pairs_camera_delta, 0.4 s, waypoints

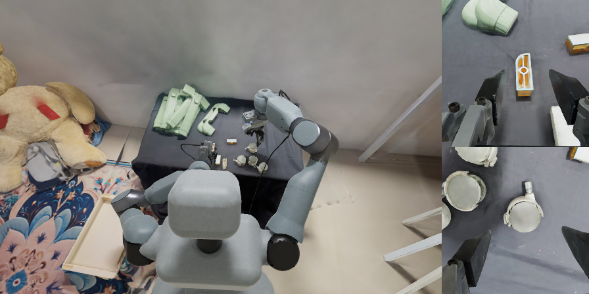R 181 -34 1270, -3 56 83, -36 -78 51, 73. L -52 4 1275, 13 -35 93, 99 12 -10, 44. Camera 1115, 0 -57 -82

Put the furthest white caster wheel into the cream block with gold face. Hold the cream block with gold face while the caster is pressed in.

R: position x=+0 y=+2 z=+4 rotation rx=-1.2 ry=+0.3 rz=-2.1 grip=-1 | L: position x=+1 y=+0 z=+7 rotation rx=-0.1 ry=-0.4 rz=+0.0 grip=-1
